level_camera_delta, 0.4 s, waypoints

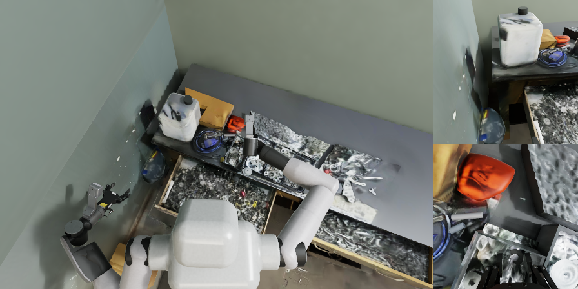R 146 1222 540, 3 91 42, 100 1 -9, 32. L -437 1134 286, 31 56 77, 92 3 -39, 70. Camera 1293, 0 91 40, 100 0 0

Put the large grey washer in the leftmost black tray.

R501480495499501499499
